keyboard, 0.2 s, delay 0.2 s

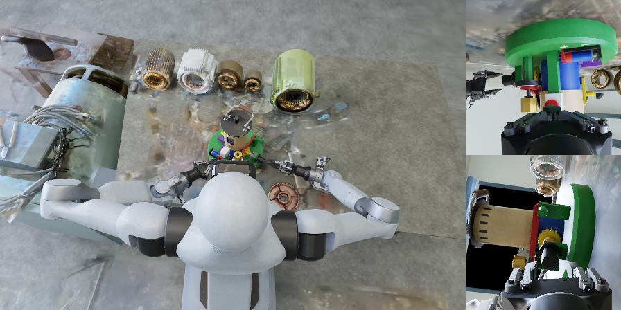R 190 1209 594, -94 4 33, 9 99 12, 47. L -52 1139 575, 72 24 65, -67 -1 74, 0. Camera 1291, 1 89 46, 100 -1 0

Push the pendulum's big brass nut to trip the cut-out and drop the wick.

L> a3 r1 s5
